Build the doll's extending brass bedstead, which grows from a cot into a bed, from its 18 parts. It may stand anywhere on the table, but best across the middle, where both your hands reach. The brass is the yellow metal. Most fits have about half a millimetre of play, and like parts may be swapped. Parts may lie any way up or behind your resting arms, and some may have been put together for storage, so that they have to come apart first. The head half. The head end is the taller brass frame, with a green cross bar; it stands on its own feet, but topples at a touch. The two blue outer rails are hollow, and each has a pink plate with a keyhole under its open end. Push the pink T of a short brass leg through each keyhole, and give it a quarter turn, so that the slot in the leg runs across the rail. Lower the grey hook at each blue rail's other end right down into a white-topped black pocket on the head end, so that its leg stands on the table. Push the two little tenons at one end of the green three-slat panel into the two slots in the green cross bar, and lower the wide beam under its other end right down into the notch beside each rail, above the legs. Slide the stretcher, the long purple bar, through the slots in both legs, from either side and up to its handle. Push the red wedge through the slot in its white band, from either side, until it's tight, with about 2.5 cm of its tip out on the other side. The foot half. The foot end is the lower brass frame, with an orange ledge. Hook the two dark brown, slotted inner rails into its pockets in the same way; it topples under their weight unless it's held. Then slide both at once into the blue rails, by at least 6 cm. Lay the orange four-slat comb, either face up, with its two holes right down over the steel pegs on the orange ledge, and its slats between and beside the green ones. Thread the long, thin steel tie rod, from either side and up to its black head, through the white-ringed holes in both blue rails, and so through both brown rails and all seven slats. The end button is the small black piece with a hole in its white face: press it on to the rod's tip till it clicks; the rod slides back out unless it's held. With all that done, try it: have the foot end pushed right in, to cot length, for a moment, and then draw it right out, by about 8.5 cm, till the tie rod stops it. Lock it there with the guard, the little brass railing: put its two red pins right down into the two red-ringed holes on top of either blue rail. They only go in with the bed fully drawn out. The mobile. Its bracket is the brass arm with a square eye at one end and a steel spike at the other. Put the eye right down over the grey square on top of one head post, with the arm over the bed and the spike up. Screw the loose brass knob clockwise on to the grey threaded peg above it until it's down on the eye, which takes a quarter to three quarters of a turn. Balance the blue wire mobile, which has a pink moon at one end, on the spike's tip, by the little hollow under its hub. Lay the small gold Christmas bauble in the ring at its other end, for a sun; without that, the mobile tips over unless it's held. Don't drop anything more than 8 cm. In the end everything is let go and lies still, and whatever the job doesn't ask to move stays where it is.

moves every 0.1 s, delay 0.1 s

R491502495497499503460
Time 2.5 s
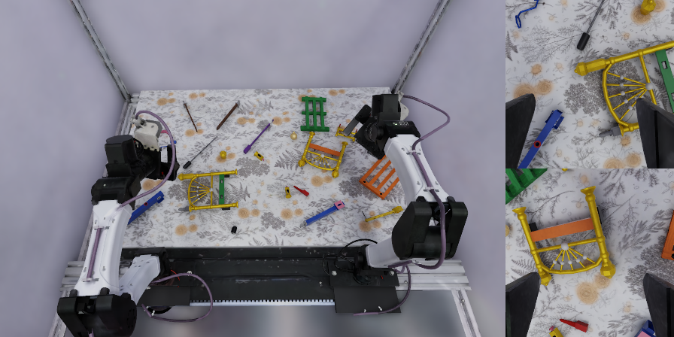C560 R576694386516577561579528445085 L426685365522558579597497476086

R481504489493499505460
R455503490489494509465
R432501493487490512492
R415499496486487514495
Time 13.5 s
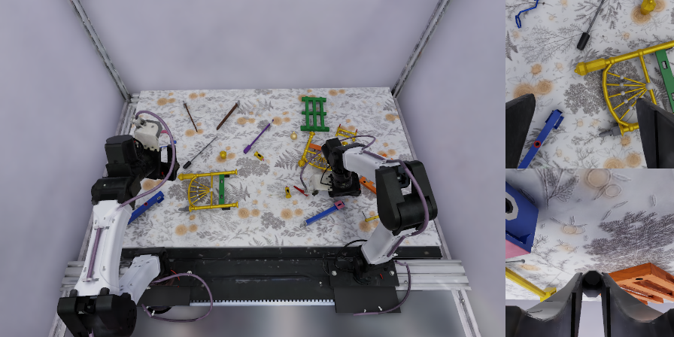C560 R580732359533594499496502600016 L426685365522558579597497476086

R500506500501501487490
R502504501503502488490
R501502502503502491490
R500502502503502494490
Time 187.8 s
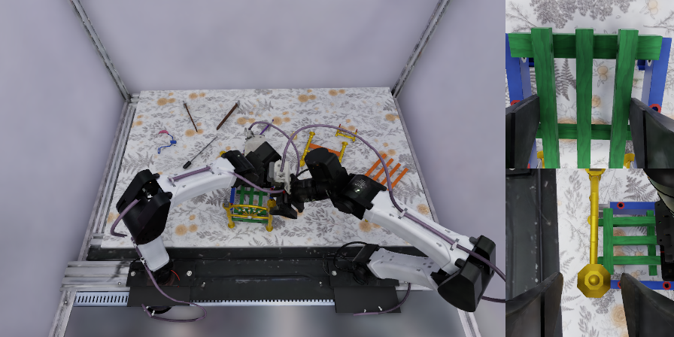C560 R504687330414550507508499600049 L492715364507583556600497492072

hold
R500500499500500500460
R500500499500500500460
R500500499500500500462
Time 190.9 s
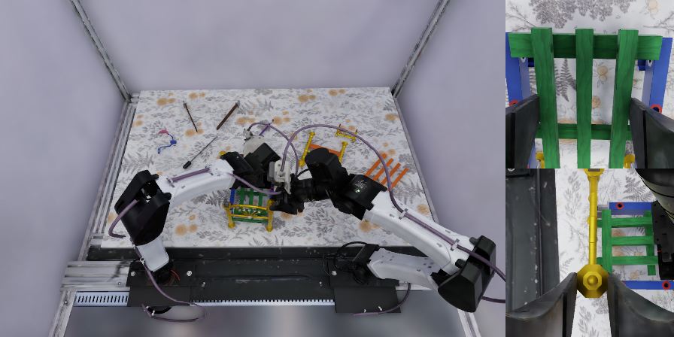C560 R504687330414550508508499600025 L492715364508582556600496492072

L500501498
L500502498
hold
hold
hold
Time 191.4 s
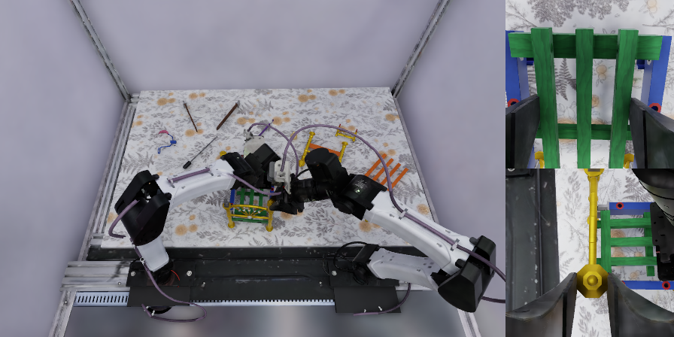C560 R504687330414550508508499600025 L492716364508582556600496492072

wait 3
L500502500
L499505501
L499507502
L500507503
L502507505
L503508505
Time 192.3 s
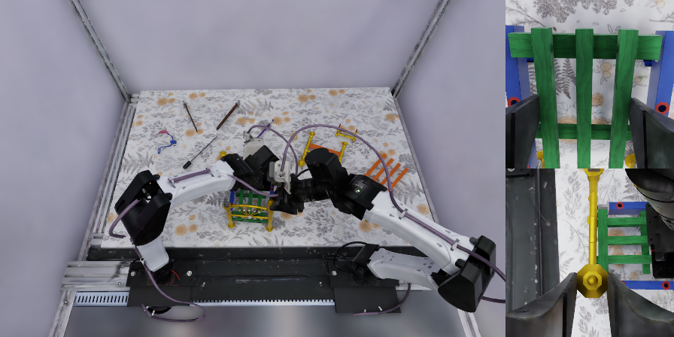C560 R504687330414550508508499600025 L492717363507583556600497492072

L503508505
L503508504
L503508504
L503508504
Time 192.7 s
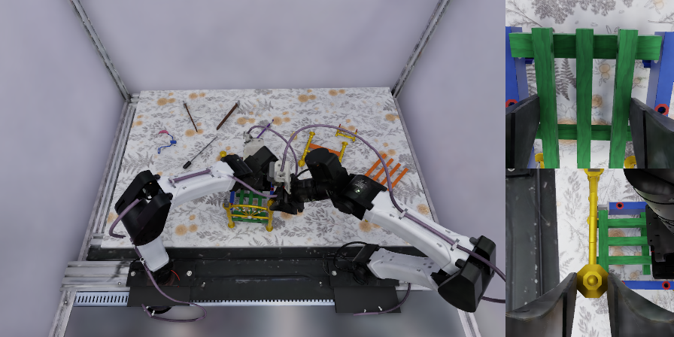C560 R504687330414550508508499600025 L492718363508583556600496492072

L503507504
L502506504
L503506504
L502506504
L503506504
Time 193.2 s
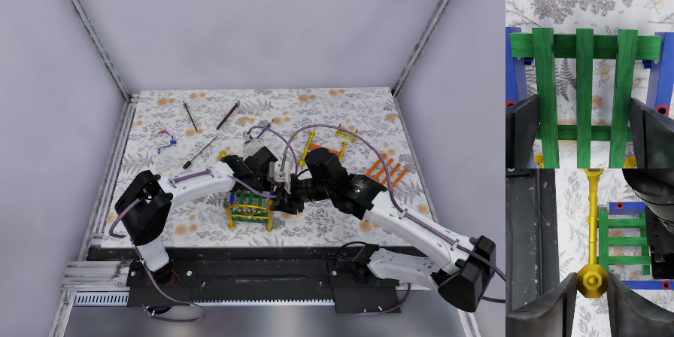C560 R504687330414550508508499600025 L492718363508582556600496492072

L502505503
L501504502
hold
L499498500
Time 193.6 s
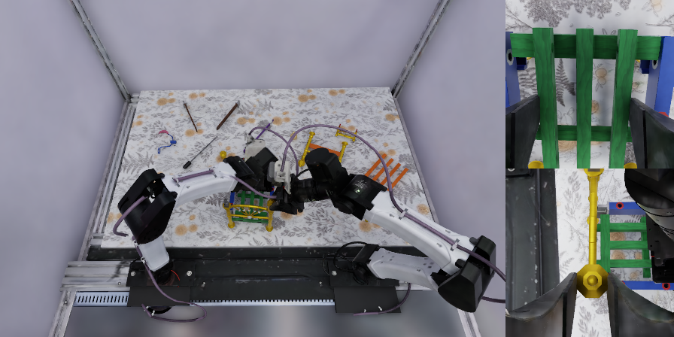C560 R504687330414550508508499600025 L493720364508582556600496491072

L499498500
L499497500
L499498500
L499498500
L499498500
L499498500
L499498500
L499498500
L500496502502500500490
L501495503504499500490
L500496501505499500490
L499497499506500500490
L499497499505499500490
L499495501505499500490
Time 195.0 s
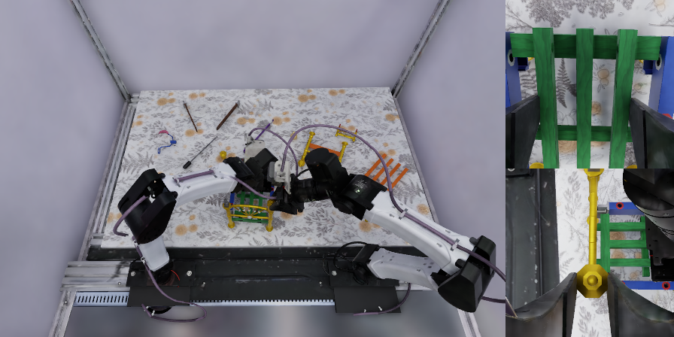C560 R504687330414550508508498600025 L492721364507582557600497491072

L502491502505499499490
L502491502505499499490
L502492502504499499490
L502492502504499498490
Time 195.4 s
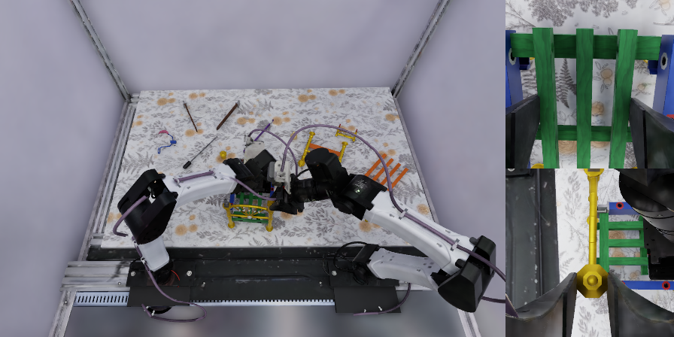C560 R504687330414550508508498600025 L492721364507582557600498491072

L502492502504499498490
L501493501503500498490
L501496501
hold
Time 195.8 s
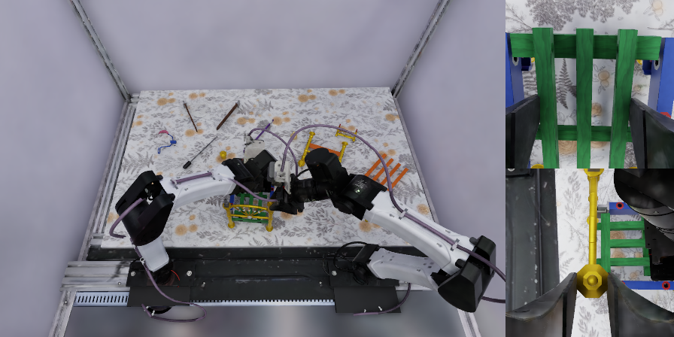C560 R504687330414550508508498600025 L492719364508579560600496491072

L500503500
L499503499
L499503499
L499503499
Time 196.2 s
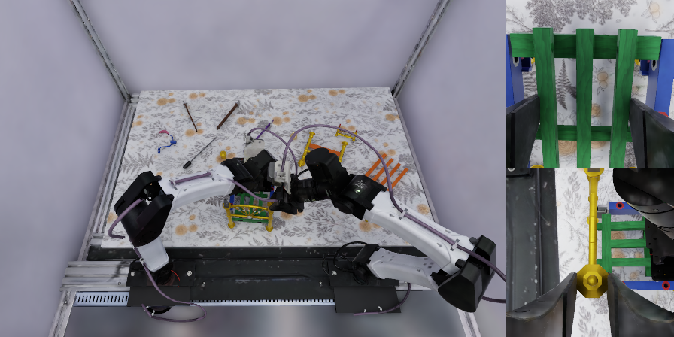C560 R504687330414550508508498600025 L492719364508579560600496491072

L500502500
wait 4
L501502499
L501502498
L501502498
L501502499
L501502499
L501502499
L501502499
L501501499
hold
hold
hold
L501501498
L501501497
L500502496
L500502495
